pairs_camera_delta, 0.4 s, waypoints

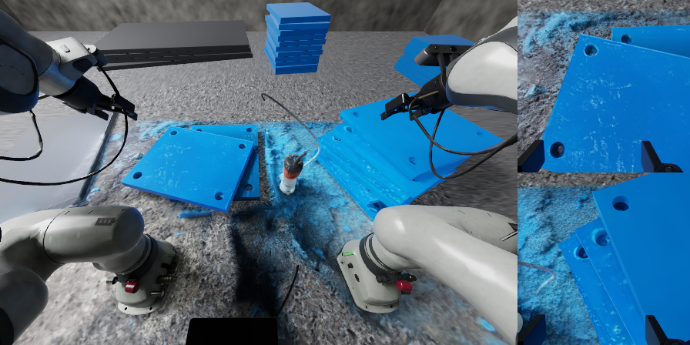R 438 -175 534, -3 16 99, 100 0 3, 88. L -434 -174 532, 0 15 99, 100 1 0, 88. Camera 721, 0 -59 -81

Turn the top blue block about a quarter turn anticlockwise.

R: position x=-39 y=-2 z=-10 rotation rx=-1.1 ry=-1.1 rz=-2.8 grip=-13 | L: position x=-15 y=+6 z=+5 rotation rx=-1.1 ry=+2.2 rz=+5.7 grip=-13
